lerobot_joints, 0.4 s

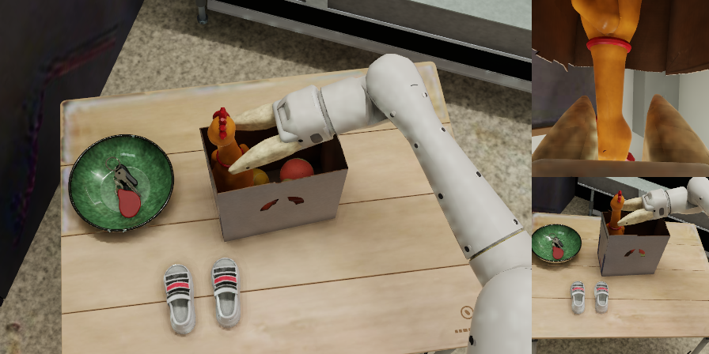R joints -19 68 68 39 11 77 -81, 674 16 264, -3 95 -32, -100 -3 -2, 72. Camera 199 44 1253, 38 -7 -92, -18 -98 0
{"j1.pos": -19.0, "j2.pos": 68.3, "j3.pos": 68.3, "j4.pos": 39.0, "j5.pos": 10.8, "j6.pos": 77.2, "j7.pos": -80.6, "grip.pos": 48}

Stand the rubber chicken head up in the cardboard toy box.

{"j1.pos": -19.0, "j2.pos": 68.4, "j3.pos": 68.2, "j4.pos": 39.1, "j5.pos": 10.8, "j6.pos": 77.1, "j7.pos": -80.7, "grip.pos": 53}
